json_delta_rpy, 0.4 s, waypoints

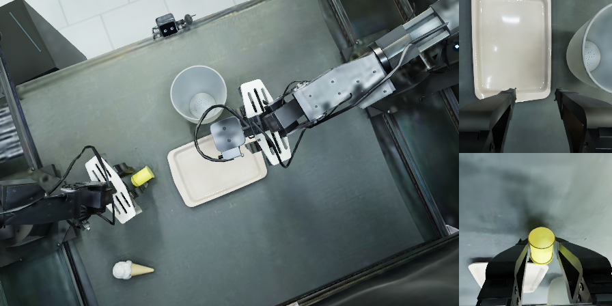R 18 -201 21, -9 30 -95, -98 -19 3, 27. L 27 62 133, -11 -37 -92, -99 0 12, 42. Camera 114 -12 744, -10 5 -99, 37 93 1

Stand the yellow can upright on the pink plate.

{"right": {"position": {"x": -1.1, "y": 0.0, "z": 49.3}, "rotation": {"roll": 0.4, "pitch": 0.1, "yaw": 0.5}, "grip": 0.00}, "left": {"position": {"x": -49.5, "y": 22.2, "z": 32.8}, "rotation": {"roll": -11.4, "pitch": -2.9, "yaw": 1.6}, "grip": 0.76}}
